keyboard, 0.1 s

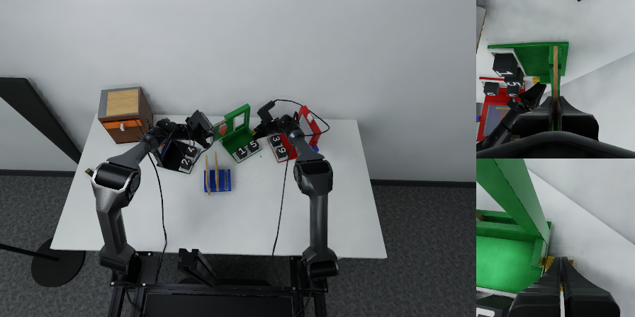R 94 971 659, -45 78 43, 73 5 68, 0. L -95 876 581, 63 65 42, -55 -1 83, 5. Camera 1001, 1 88 47, 100 -1 0

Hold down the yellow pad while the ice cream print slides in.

L> d8 w5 x5
